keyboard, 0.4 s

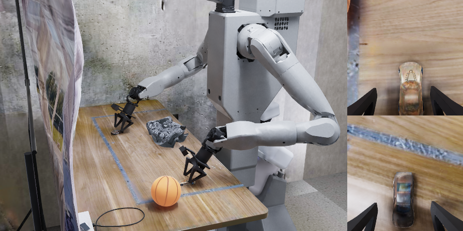R -302 838 2105, -47 81 -35, -61 -1 79, 64. L 63 836 1532, -56 81 -16, -24 2 97, 64. Camera 873, 0 34 94, 100 0 0

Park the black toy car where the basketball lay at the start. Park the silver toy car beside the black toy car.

R> a2 f13 s6 L> a5 f14 w3 x1
